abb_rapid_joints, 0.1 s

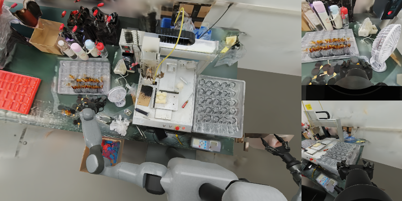R joints 41 -56 -66 123 56 -32 -52, 288 -456 352, 75 32 -58, 37 -93 -3, 89. L joints 68 -24 -30 -54 -43 22 36, 419 715 48, 61 -1 -79, -1 -100 0, 45. Camera 222 274 1334, 18 3 -98, 15 -99 0
T_ROB_R: MoveAbsJ [40.6,-55.5,-65.8,122.7,56.0,-31.7,-52.0], vmax, fine, tool0;
T_ROB_R: g_MoveTo 89.4;
T_ROB_L: MoveAbsJ [68.1,-23.8,-29.9,-53.8,-42.7,22.2,35.6], vmax, fine, tool0;
T_ROB_L: g_MoveTo 44.9;

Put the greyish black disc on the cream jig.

T_ROB_L: MoveAbsJ [71.6,-22.7,-32.2,-55.4,-44.3,22.3,35.5], vmax, fine, tool0;
T_ROB_L: g_MoveTo 0.0;
